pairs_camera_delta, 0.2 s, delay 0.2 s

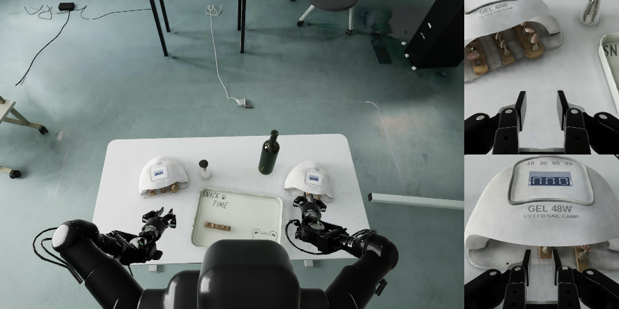R 333 183 1255, 15 -37 92, 98 17 -10, 26. L -273 236 1191, 14 -32 94, 98 17 -9, 36. Camera 1235, 0 -47 -88

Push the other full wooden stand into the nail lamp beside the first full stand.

R: position x=-71 y=+33 z=-36 rotation rx=-0.3 ry=-9.8 rz=-18.3 grip=-1 | L: position x=+0 y=+0 z=+0 rotation rx=+0.0 ry=-0.1 rz=+0.0 grip=+1
